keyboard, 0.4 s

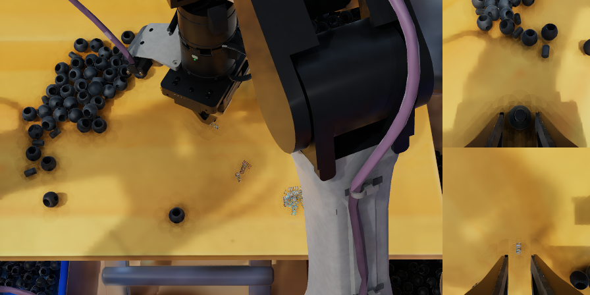R -13 721 469, 1 100 -2, 44 1 90, 17. L -297 742 381, 65 61 45, 59 -2 -81, 24. Camera 755, 0 87 50, 100 0 0

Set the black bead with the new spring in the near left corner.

R> x1 L> d3 r33 s1 e1 x1
